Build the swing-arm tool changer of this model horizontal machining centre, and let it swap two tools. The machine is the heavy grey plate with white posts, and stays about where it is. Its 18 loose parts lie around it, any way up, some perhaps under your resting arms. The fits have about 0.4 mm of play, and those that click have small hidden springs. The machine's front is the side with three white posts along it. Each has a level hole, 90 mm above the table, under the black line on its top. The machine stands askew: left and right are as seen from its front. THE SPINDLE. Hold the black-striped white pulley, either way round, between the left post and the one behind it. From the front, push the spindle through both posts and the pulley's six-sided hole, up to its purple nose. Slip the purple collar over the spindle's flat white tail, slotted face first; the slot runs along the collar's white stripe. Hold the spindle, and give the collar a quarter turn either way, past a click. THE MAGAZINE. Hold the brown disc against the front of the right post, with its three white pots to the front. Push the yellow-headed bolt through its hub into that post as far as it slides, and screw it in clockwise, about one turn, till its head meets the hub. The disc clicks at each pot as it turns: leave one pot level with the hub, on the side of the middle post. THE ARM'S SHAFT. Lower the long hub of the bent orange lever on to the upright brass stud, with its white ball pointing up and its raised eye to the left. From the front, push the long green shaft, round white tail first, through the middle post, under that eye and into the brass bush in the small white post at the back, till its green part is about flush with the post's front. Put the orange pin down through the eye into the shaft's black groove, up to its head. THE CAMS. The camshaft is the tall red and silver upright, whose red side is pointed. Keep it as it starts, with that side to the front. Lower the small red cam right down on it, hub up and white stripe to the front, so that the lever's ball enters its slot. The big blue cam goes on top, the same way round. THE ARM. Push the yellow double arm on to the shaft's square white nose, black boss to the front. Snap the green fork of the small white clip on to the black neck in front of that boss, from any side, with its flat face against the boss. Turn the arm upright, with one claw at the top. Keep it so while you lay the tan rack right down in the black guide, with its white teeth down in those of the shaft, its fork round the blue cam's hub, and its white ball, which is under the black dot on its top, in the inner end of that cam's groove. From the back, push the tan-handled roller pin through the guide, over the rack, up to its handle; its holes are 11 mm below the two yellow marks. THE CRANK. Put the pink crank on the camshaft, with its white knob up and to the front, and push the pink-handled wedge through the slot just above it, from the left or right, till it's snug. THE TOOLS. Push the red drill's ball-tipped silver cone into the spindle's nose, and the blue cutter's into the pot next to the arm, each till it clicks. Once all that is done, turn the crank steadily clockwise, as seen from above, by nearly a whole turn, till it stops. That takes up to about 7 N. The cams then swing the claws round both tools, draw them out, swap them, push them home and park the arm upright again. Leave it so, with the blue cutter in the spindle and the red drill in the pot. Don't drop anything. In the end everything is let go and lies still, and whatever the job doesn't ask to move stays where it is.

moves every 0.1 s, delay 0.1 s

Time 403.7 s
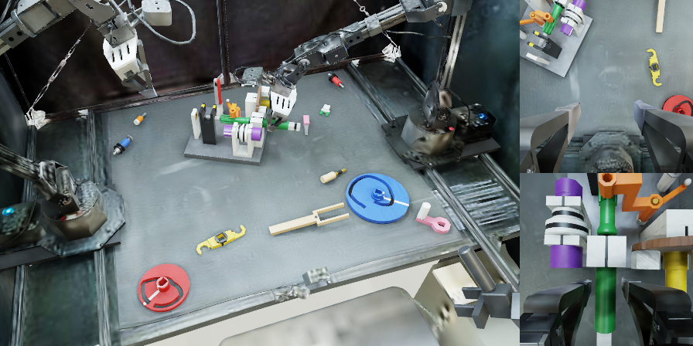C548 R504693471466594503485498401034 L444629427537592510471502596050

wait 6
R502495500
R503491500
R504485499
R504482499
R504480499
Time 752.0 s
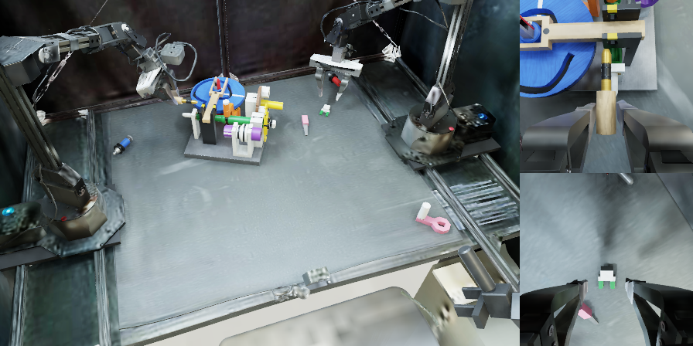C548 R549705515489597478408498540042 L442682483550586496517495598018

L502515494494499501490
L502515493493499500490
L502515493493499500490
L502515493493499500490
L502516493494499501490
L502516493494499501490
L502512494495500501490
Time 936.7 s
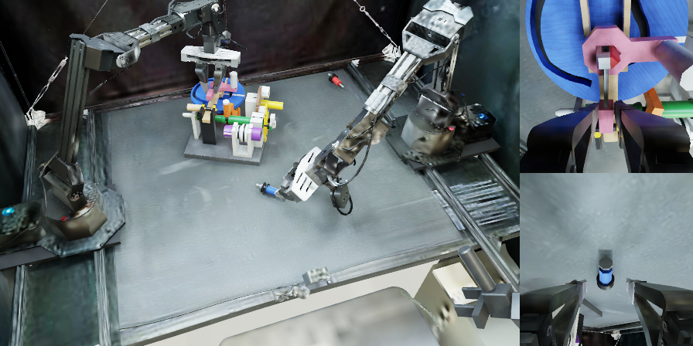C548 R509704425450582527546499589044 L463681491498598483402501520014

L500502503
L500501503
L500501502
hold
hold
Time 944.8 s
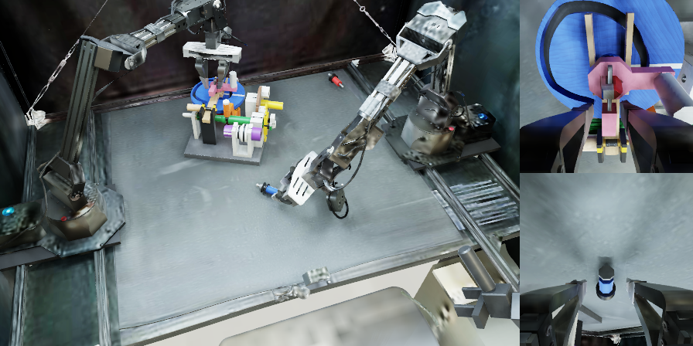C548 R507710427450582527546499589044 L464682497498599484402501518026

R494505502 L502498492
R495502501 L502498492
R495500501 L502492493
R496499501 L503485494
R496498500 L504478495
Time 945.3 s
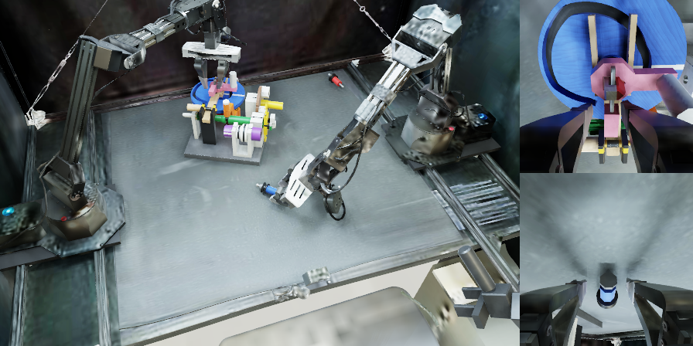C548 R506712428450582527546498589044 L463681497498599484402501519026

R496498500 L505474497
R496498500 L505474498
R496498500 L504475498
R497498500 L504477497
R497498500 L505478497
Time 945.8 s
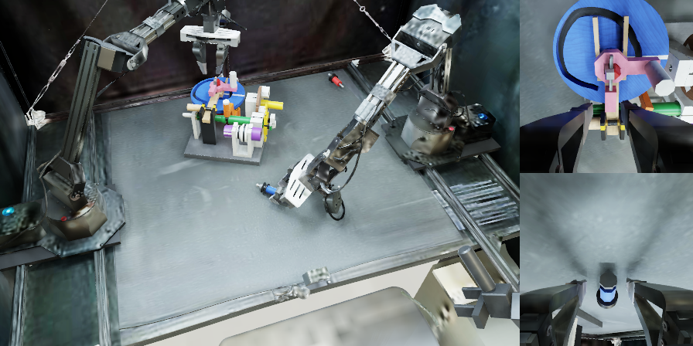C548 R506712428450582527546498589044 L464669499498599485402501519026

R497498500 L509486495505499501514
R497498500 L511493493512498501514
R497498500 L514496491517499500509
R497498500 L517494488520500499500
R498499500 L517494487520502499500
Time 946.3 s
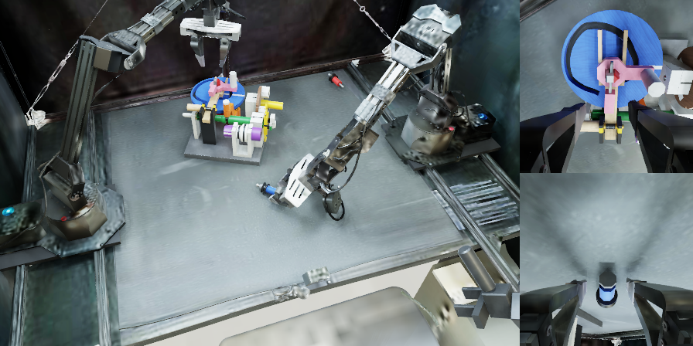C548 R506712428450582527546499589044 L466666501499600502401498515040

L515495488520502498500
L514496488519504497500
L514496488519505497500
L514496488519506496500
L514497488518507495500
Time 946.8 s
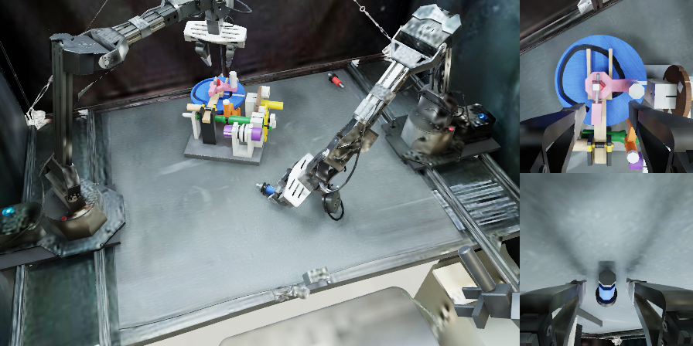C548 R506712428450582527547499588044 L471664500505594534402499518040

L510498489512506497500
L509499489510505497500
L509500489509506497500
L510500488510507497500
L509500488507506498500
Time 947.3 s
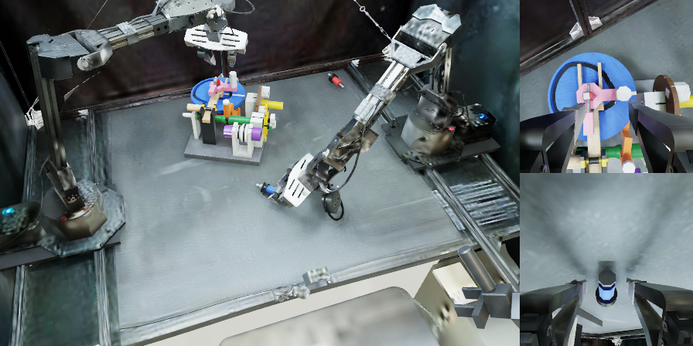C548 R506712428450582527547499588044 L473662499512587548403500525040

L509501488505505498500
L508501489505505498500
L508502489504505498500
L508502489503504499500
L507503489502503499500
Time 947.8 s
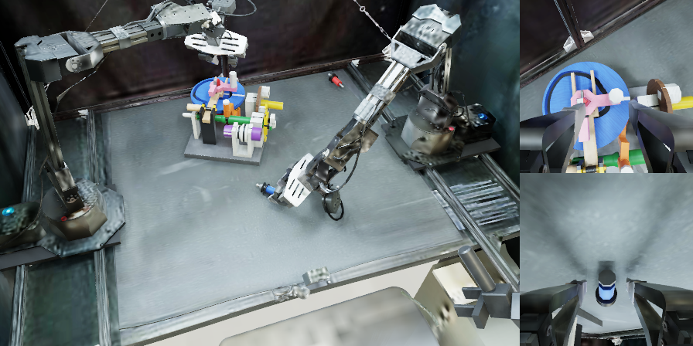C548 R506712428450582527547499588044 L474662499518582554404501530040

L506503489501503500500
L505502489
L505503490
L505503490
L505503490
L505503490
L505503490
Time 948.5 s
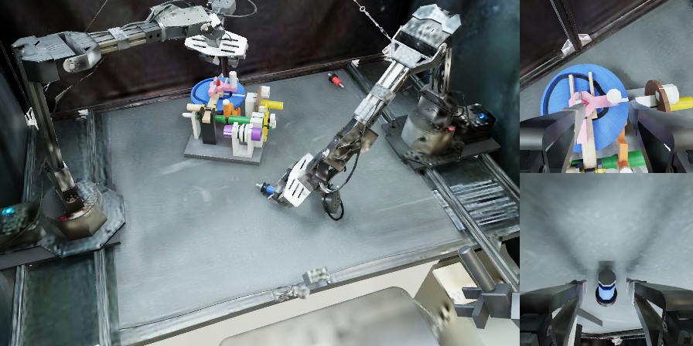C548 R506712428450582527547499588044 L475662498519581555405502531040

L504502492
L501501495
L500501497
hold
hold
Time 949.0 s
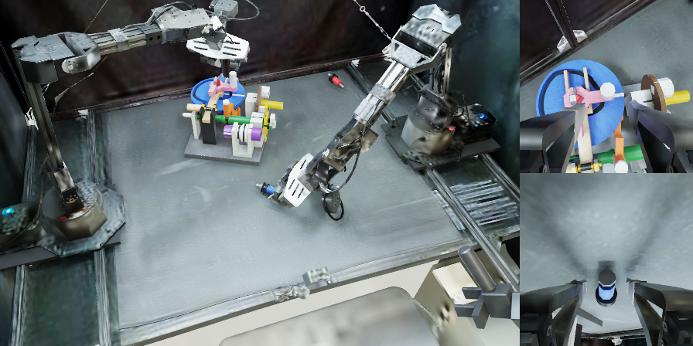C548 R506712428450582527547499588044 L476662496520582554405501532040

R500499500500500500460
R500500500500500500460
R499500500500500500469
R500500500500500500484
R500500500500500500484
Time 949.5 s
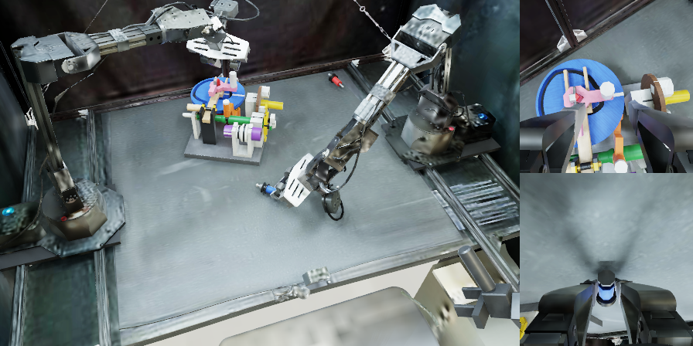C548 R506712428450582527547499588017 L476662496520582554405501532040

R500500500500500500484
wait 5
R500494500
R500488500
R499475499
R498465499
R498466499
R499472500
R499480500
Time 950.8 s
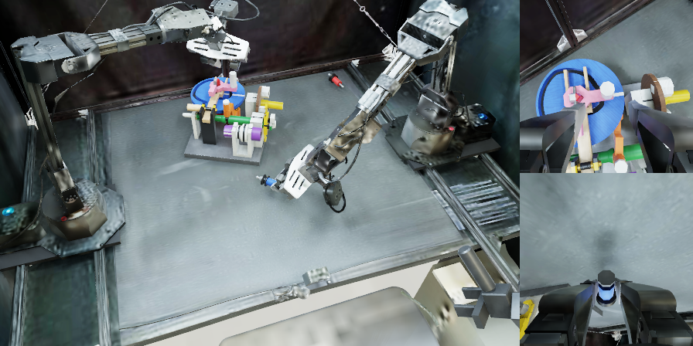C548 R506703428450582528547499588017 L476662496520582554405501532040

R499484500
R499488499
R499490499
R498491499
R499492499
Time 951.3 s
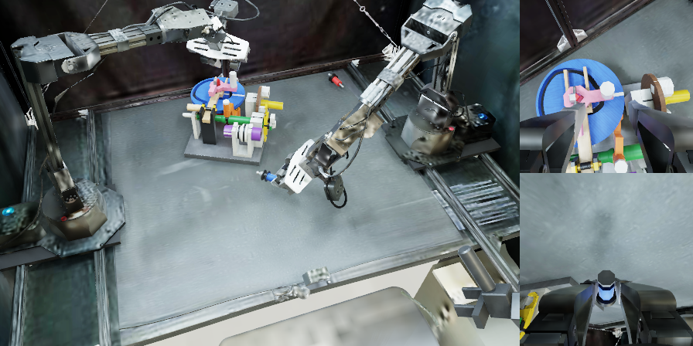C548 R506700428451582528547499588017 L476662496520582554405501532040

R499493499
R499494499
R499494499
R498494499
R498494499
R499494499
R499494500
R499494500
R499494500
R499494500
R499494500
R499496500
R500498500
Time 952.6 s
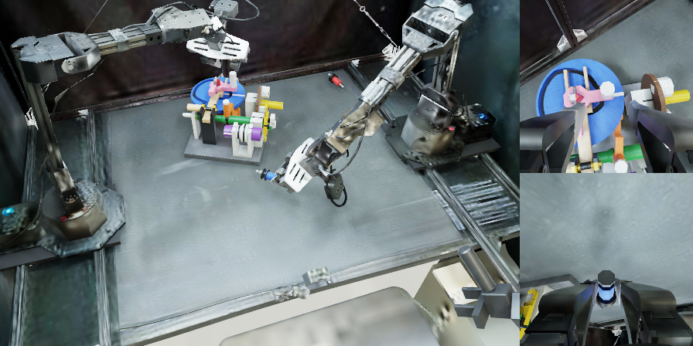C548 R506698428450582527547499588017 L476662496520582554405501532040

hold
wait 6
R501489503502500500490
R502478506503499499490
R503459510505499499490
R502445512506499500490
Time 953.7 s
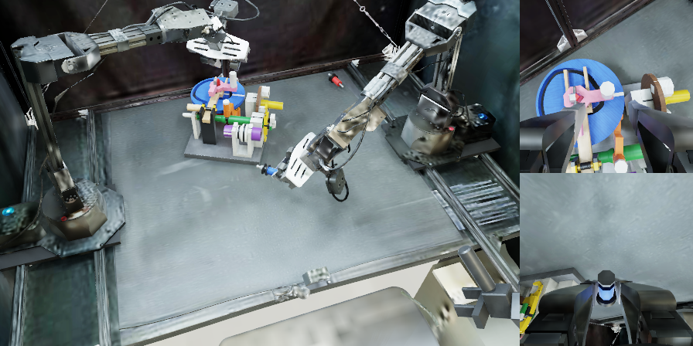C548 R506692430450582529545495589017 L476662496520582554405501532040

R505444518508498500490
R508448521509497499490
R511459527511497498490
R513468531513496497490
R514481536516495496490
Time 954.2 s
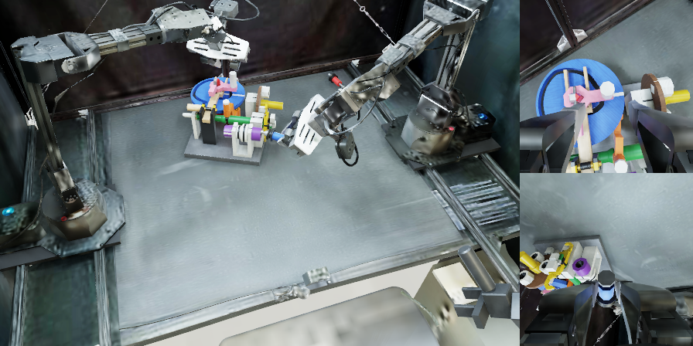C548 R511669441450577539539479590017 L476662496520582554405501532040

R516491540518495495490
R513499530514497496490
R513502530515496495490
R515504534517495494490
R512504530515495494490
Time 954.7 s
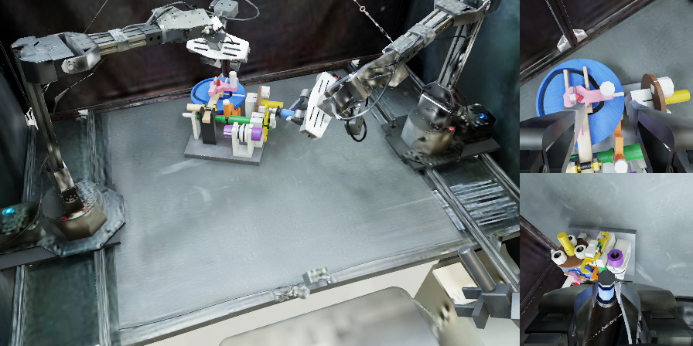C548 R516667453451571551532460586017 L476662496520582554405501532040

R513507532515496494490
R515509535517495493490
R512508529514496494490
R511515527514496494490
R511524529515496493490
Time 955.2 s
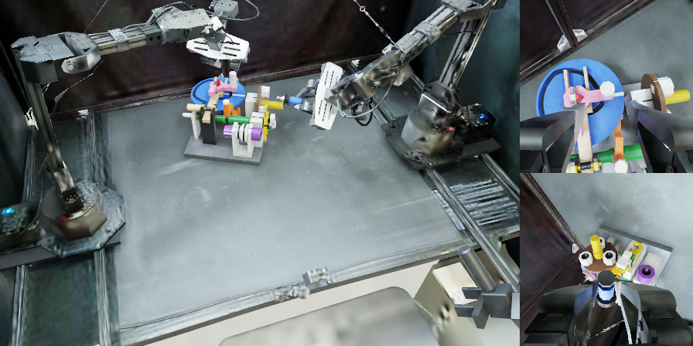C548 R521668466452563561524443578017 L476662496520582554405501532040

R509522522512497494490
R507527519510497495490
R506535518510497495490
R506534517509497495490
R502535516508497495490
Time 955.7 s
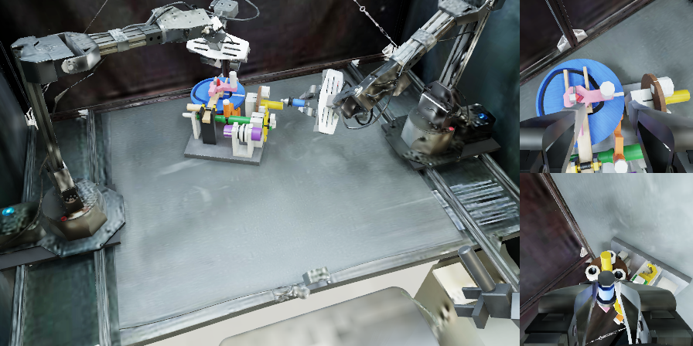C548 R524678474453557567518431571017 L476662496520582554405501532040

R500536514507497495490
R500531511505498495490
R496526510504498496490
R494522510504499497490
R493521510504499497490
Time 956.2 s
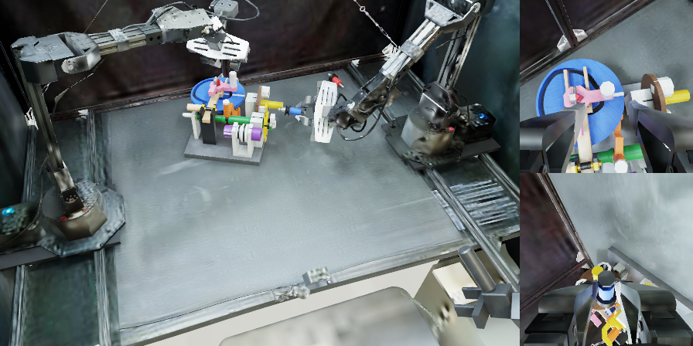C548 R521688479452555569515428568017 L476662496520582554405501532040

R497516507503499497490
R496512505502499497490
R494509504502500497490
R493508504
R492506503
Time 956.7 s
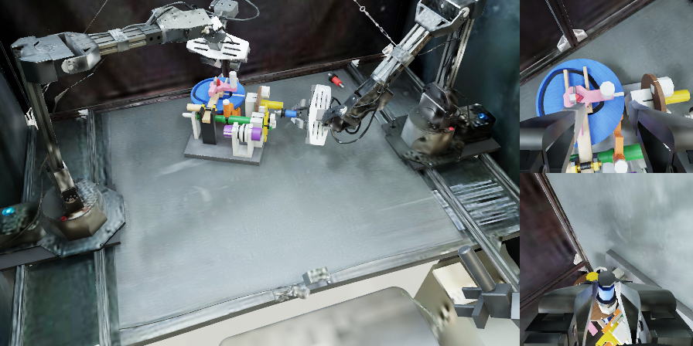C548 R519691481454555570514427566017 L476662496520582554405501532040

R492505502
R492505502
R493505502
R495505501
R497505501
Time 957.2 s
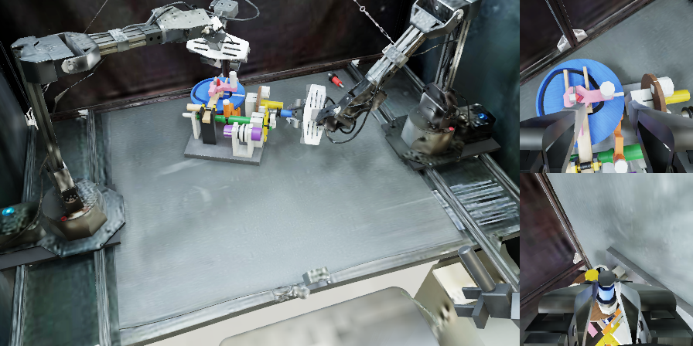C548 R516691482454555570514426566017 L476662496520582554405501532040

R498505500
R499505500
R498504500
R499504500
R499504500
R499504500
R499504500
R499504500
R499504500
R499504500
R500503500
R500502500
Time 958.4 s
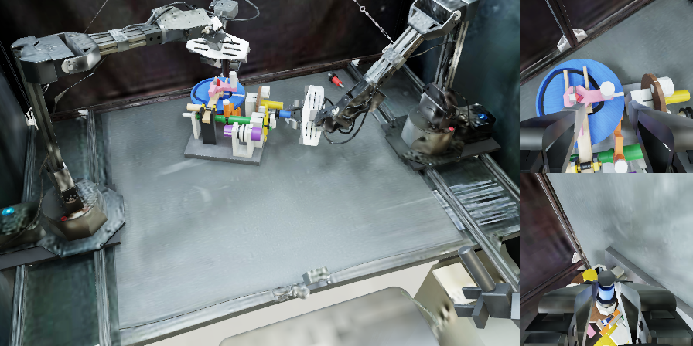C548 R516692482454554570512426566017 L476662496520582554405501532040

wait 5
R499500501
R498500501
R497500502500499500490
R496500502
R498500501
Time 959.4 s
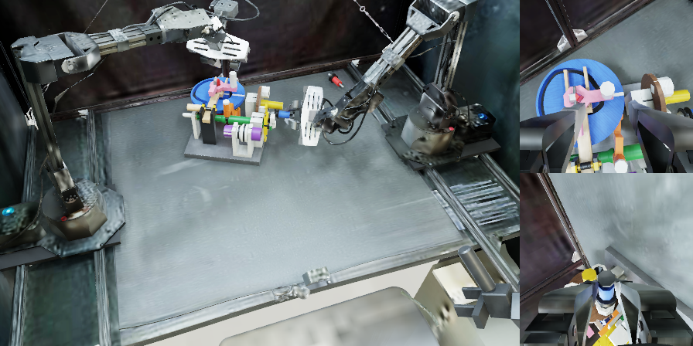C548 R515692482454554570511425565017 L476662496519582554405501532040

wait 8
R499500501
R497500501
R497500501
hold
hold
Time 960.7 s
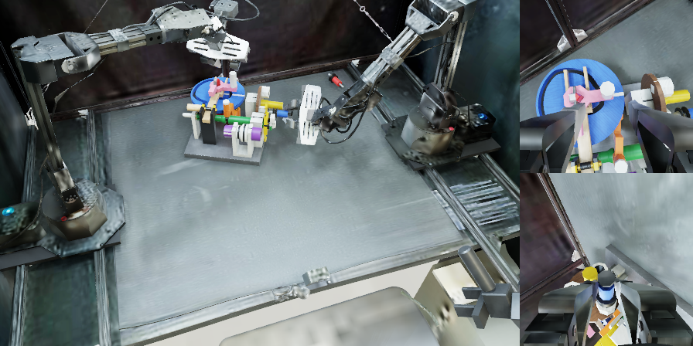C548 R514692482454554570512425566017 L476662496519582554405501532040

hold
R498501500
R497500500
R497500500
hold
hold
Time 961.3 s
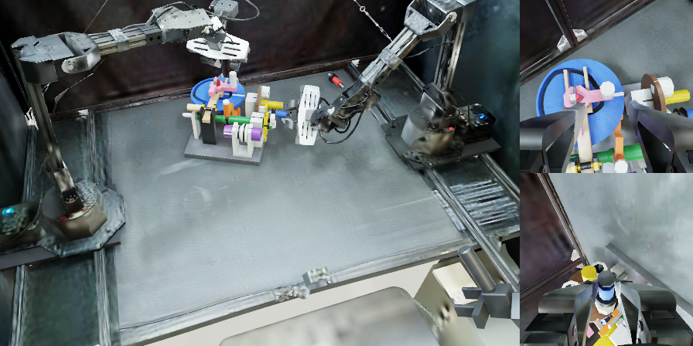C548 R513692482454554570511425566017 L476662496519582554405501532040

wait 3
R499500501500500500505
R497500501
R496500502
R496500501
R495500501
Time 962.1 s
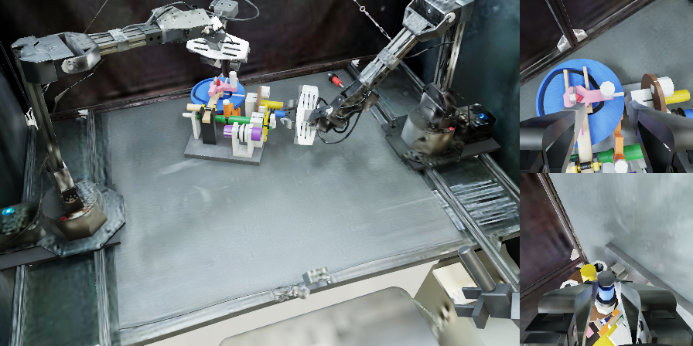C548 R512692483454554570511425566017 L476662496519582554405501532040

R495500501
R497500501
R498500500
hold
hold
hold
R500500500
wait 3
R499500500
hold
R498500500
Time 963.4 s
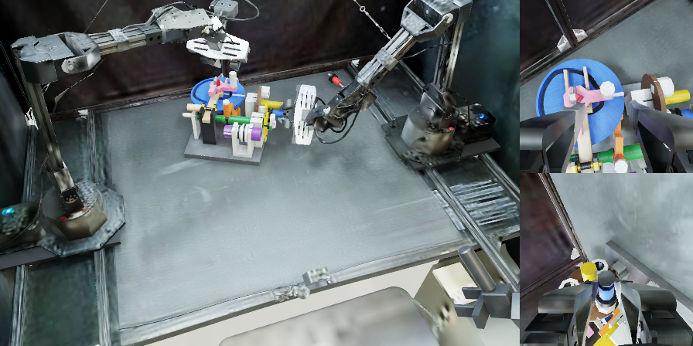C548 R511692483454554570511425565017 L476662496519582554405501532040

R497499500
R498499500
hold
hold
hold
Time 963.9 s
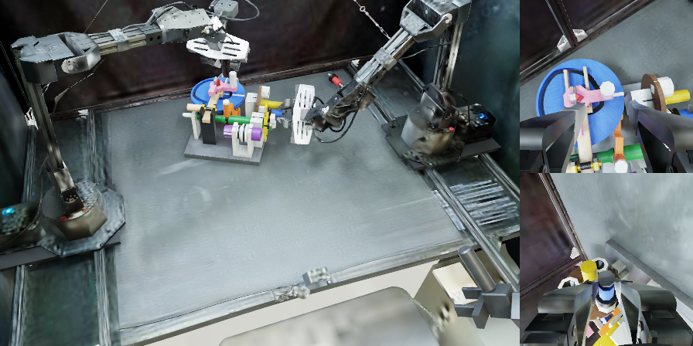C548 R510692483454554570511425565017 L476662496519582554405501532040

R499500499
hold
R498500499
R497500500
R498500500
hold
hold
hold
hold
R500500500
hold
hold
hold
R499500500
R499500500
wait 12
R498498500
R497498499
R498498499
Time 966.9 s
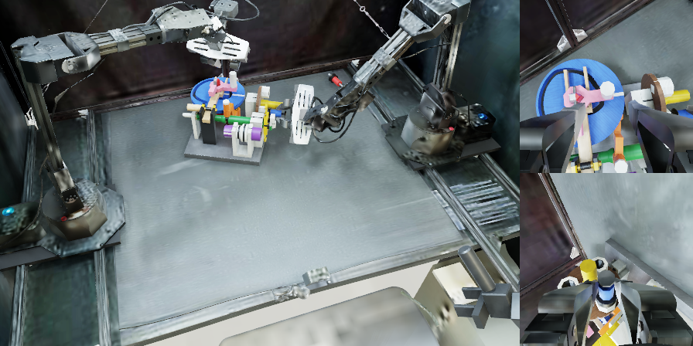C548 R510692483454555570512425566017 L476662496519582554405501532040

R498499499
R498499499
R498498499
R498498499
R498498499
R498499499
R498498499
R498498499
R498499499
R498499499
R498498499
R497498499
R496497499
R496497499
R497497499
R497497499
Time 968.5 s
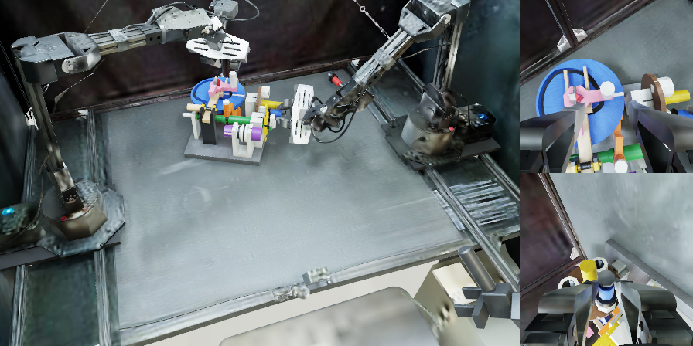C548 R510692483455555570512425566017 L476662496519582554405501532040

R497497499
R497497499
R497497499
R497497499
R497497499
R497497499
R497497499
R497497499
R497497499
R497497499
R497497499
R497497499
R497497499
R497497499
R497497499
R497497499
R497497499
R497497499
R497497499
R497497499
R497497499
R497497499
R498498499
R499498499
R501499500500500500500
R503500500
R502500500500500500514
R502499499500500500510
R502499499500500500506
R502499499
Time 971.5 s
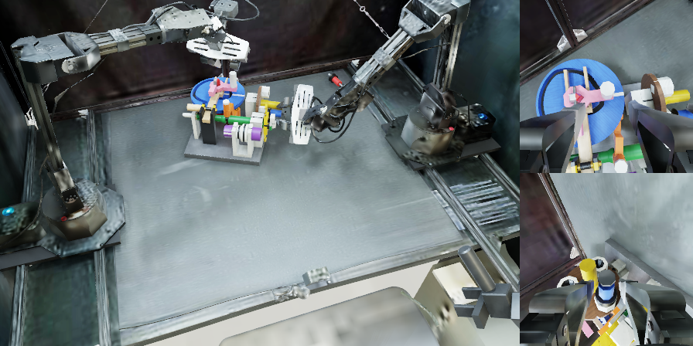C548 R509692483454555570511425566027 L476662496519582554405501532040

R502499500
R502499500
R502499500
R502499500
R502499501
R502500501
R507498497
R512495494
R516491489
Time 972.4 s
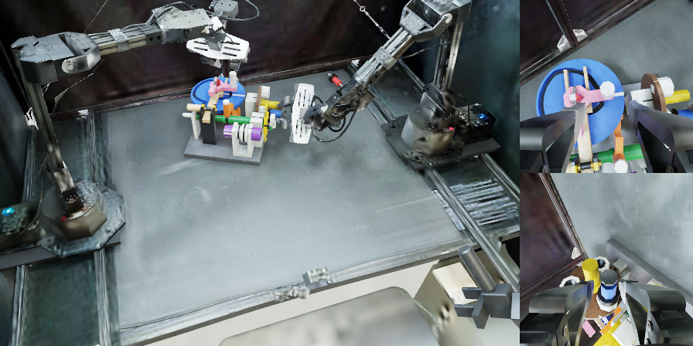C548 R511691483455555571513426566027 L476662496519582554405501532040

R519490485
R520490483
R521490484
R521491485
R520491486
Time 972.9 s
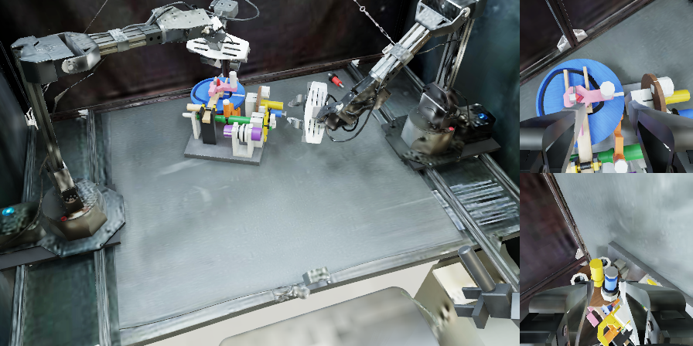C548 R519685477454555570512426566027 L476662496519582554405501532040

R520497503498507495518
R521504518495513491518
R521508531492518490511
R519507534490520491500
R518506534488520492500
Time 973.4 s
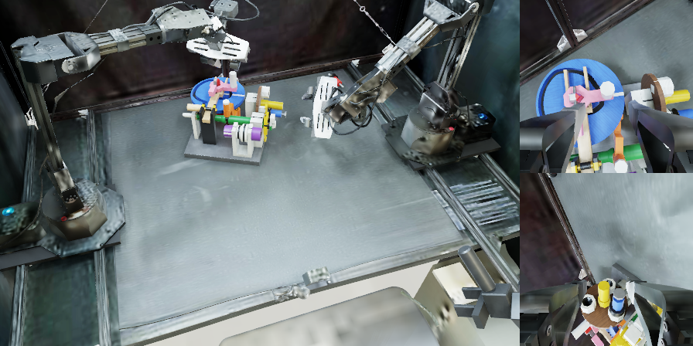C548 R528687484474564572515429569044 L476662496519582554405501532040

R518506532487519493500
R518507532486519495500
R518507532486519496500
R517507532485519498500
R517507533485519499500
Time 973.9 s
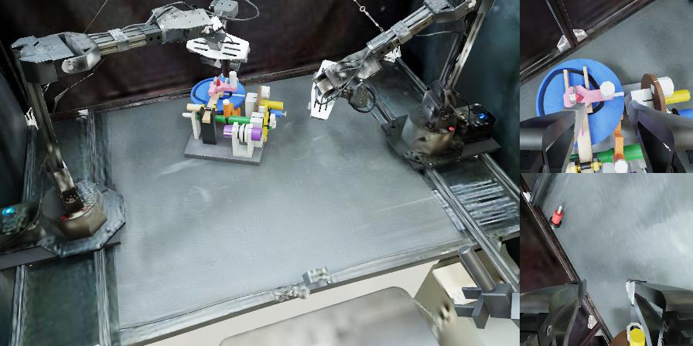C548 R538690498500579562528441576044 L476662496519582554405501532040

R517506534484519501500
R517507534484519502500
R517507535485519505500
R516506534486519506500
R509504523491513505500
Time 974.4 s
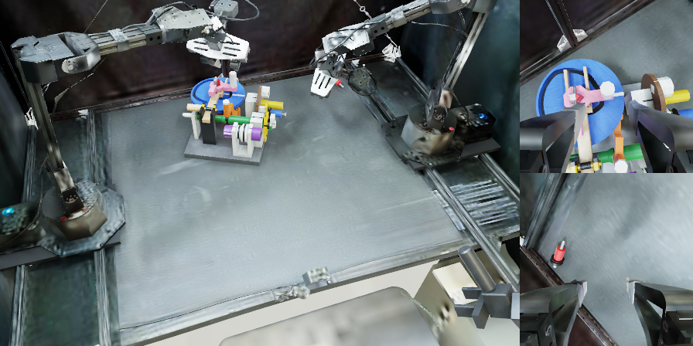C548 R547693513512591540550459576044 L476662496519582554405501532040

R509504524491512507500
R509505526490513509500
R509503524493512507500
R510504526493514508500
R510504528492514510500
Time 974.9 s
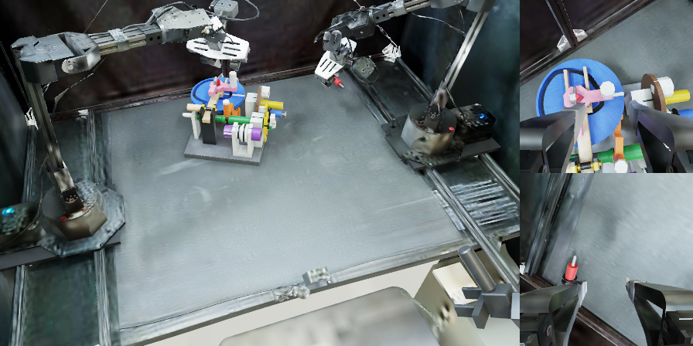C548 R552695523510596527565473571044 L476662496519582554405501532040

R508504525494512508500
R510505528495513509500
R508507527495513510500
R508505525496512509500
R508505523498511508500
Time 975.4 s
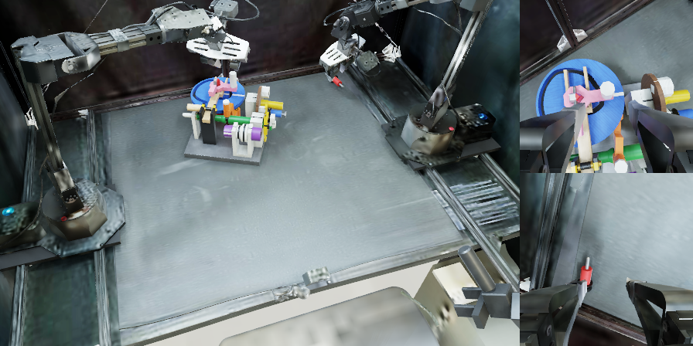C548 R559697535502598518580488559044 L476662496519582554405501532040

R505505521499510508500
R506506520498509507500
R506506517498508506500
R503504512499506505500
R500506509500504504500
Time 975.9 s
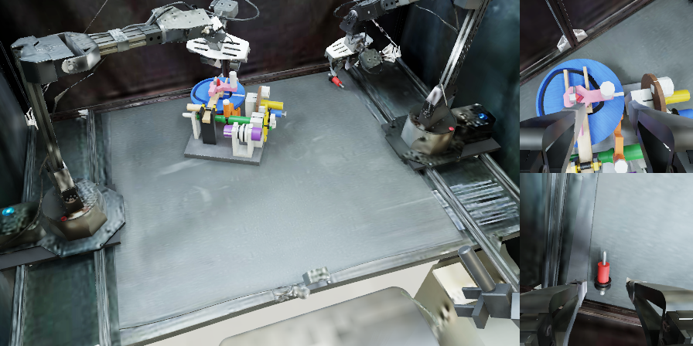C548 R562699541494598517586496551044 L476662496519582554405501532040

R499508506500503502500
R500510505499503502500
R501509503499503501500
R501510501499503501500
R501511500
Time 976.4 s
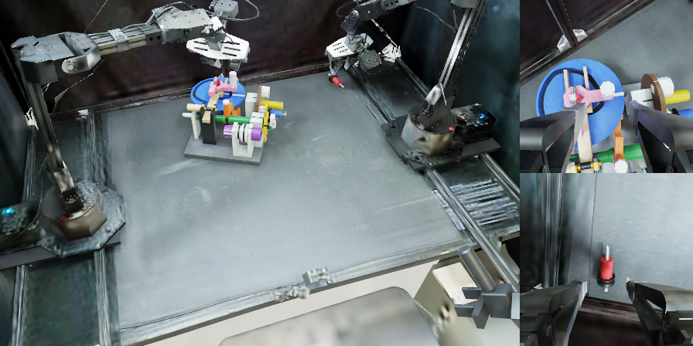C548 R562701543493598518587497550044 L476662496519582554405501532040

R500511499
R501510499
R501507499
R501505499
R501505499
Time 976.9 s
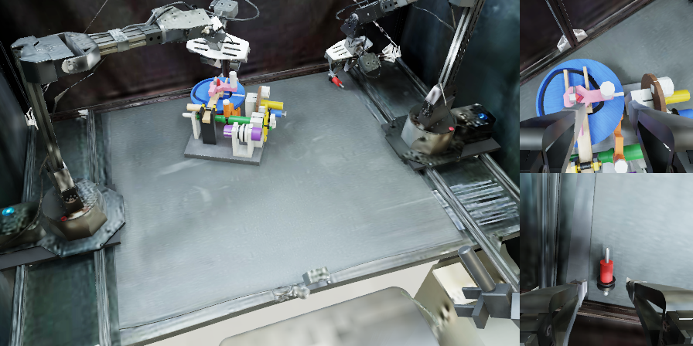C548 R562702543492598518587498550044 L476662496519582554405501532040

R501505499
R501505499
R501505499
R501505499
R500504499
R500504499
R500504499
R500504499
R500504499
R500503500
R500502500
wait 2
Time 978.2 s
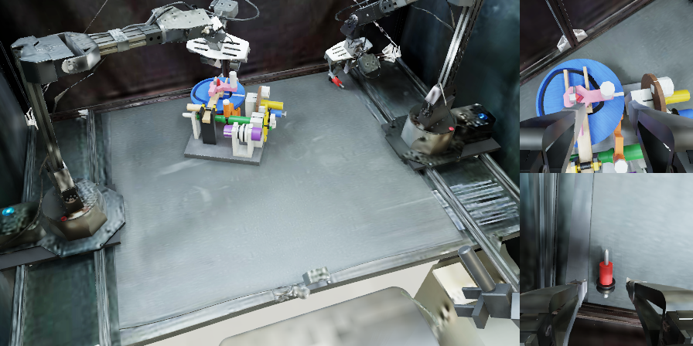C548 R562703543493598517587498548044 L476662496519582554405501532040

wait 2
R501504501
R501508501
R501513501
R499514502499500500500
R500512501
R500510501
